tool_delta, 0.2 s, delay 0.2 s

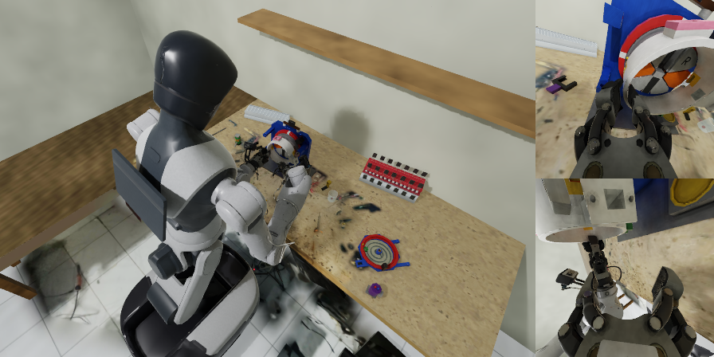R 76 1017 882, -25 63 74, 41 76 -51, 100. L 6 1025 1030, 60 0 80, 75 -34 -57, 8. Camera 1164, 0 77 63, 100 0 0

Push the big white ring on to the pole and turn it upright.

R500500500500500500501 L501501507500500500492
